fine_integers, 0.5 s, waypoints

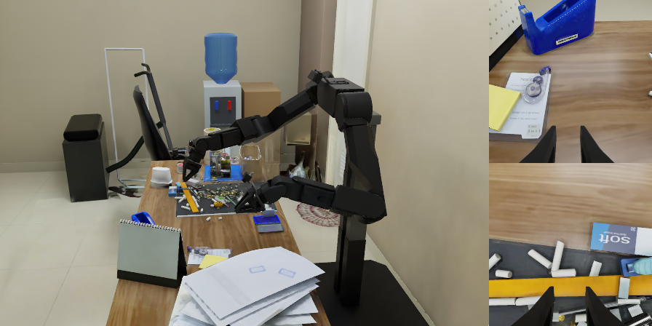R 639 -93 90, 45 19 -87, 15 -98 -13, 25. L 434 326 135, 86 -3 -50, -3 -100 1, 19. Camera 533 1733 824, -8 -94 -34, -100 9 0
63856,-9273,9017,-28864,-1752,-7085,2536,43404,32611,13536,27030,-313,15567,1941

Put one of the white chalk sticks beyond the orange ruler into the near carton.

66081,-7300,6821,-28762,-459,-7286,2648,43414,32610,13540,27037,-306,15549,1988
